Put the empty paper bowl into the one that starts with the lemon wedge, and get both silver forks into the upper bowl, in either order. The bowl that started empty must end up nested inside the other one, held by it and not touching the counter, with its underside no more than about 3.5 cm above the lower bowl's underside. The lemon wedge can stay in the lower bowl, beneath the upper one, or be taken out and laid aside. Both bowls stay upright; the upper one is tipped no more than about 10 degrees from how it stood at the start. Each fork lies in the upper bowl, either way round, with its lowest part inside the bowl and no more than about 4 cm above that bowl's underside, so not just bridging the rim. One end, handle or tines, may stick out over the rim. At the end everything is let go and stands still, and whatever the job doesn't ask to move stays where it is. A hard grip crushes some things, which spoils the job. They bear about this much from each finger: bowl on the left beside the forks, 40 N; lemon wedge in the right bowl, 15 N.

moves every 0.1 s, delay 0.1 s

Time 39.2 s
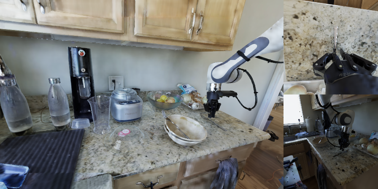C518 R623593423504597478407496464026e663454353

R502516500504500497500
R502514499504500497500
R502513499504500497500
R503513499504501497500
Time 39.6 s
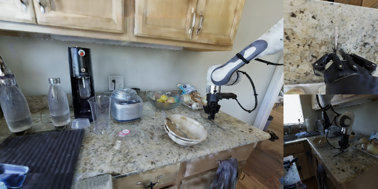C518 R623596423504597478407496464026e663456355

R503512500504501497500
R503512500504501497500
R503510500504500497500
R502508500504500497500
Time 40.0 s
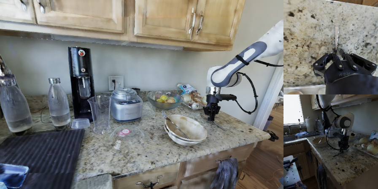C518 R623598422504597478407496464026e663457356

R502506500504500497500
R502505501504501497500
R503505501504501497500
R503505501504501497500
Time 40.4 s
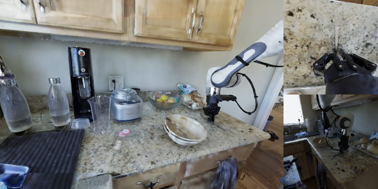C518 R623599422505598478407497464026e662457356

R502504500503500498500
R501502499
hold
hold
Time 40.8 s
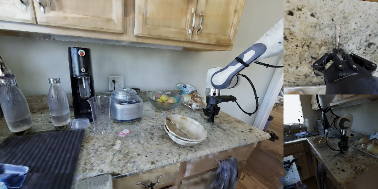C518 R623600423507598481407499464026e661457356

hold
hold
hold
hold
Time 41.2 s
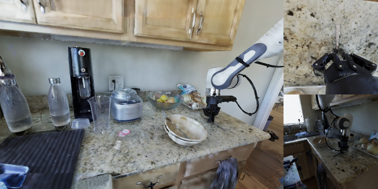C518 R623600423507598482407500464026e661457355

hold
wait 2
R501500499500500500474
R501500498500500500474
R501500498500500500477
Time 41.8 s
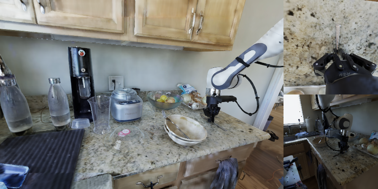C518 R624600423507598482407500464018e661457355

R498500498500500500486
R497500498500500500493
R497500498500500500493
R497500498500500500493
R498500499
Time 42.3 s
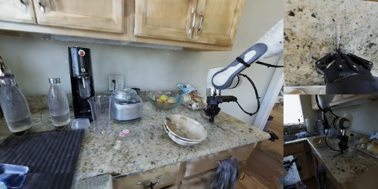C518 R624600423507598482407500464006e661456355

R498500499
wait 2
R499487500
R498474500
R490453495502497502493
R481433491504495503493
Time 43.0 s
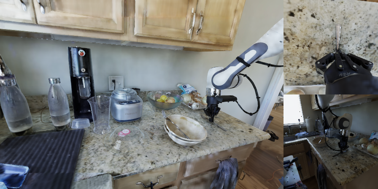C518 R623598423507598483407500464006e661455353

R472422483506491505493
R468419476507488506493
R462427470508486506493
R458438466509485506493
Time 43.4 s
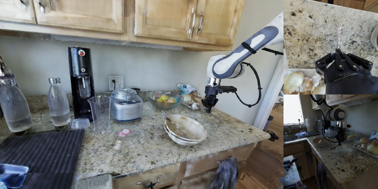C518 R612580420502600491410498457006e659446342

R458456469509486506493
R460471473508488506493
R462481477508489505493
R473487485505492504493
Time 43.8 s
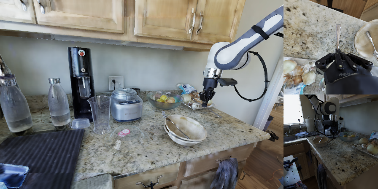C518 R597568410498600499416498446006e655438328

R471490486505492504493
R467491487505492505493
R461491485506491505493
R468491487505492504493
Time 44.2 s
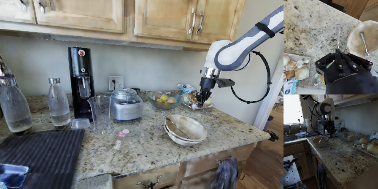C518 R588567405494600504420498440006e653437324

R466491486505492504493
R464490487506493504493
R459490485507492505493
R467491489506494504493
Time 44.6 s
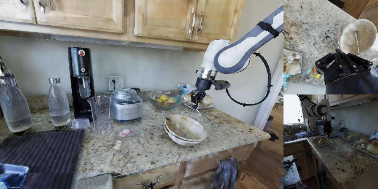C518 R577567400489599509425497434006e651437323

R467494488506494503493
R466496488506494503493
R460498487506493504493
R467499490504494504493
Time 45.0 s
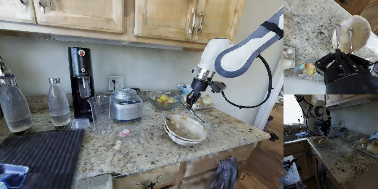C518 R567567394485598514430499429006e649437322

R470506492503495503493
R472513494503496503493
R479511498503497502493
R483516499
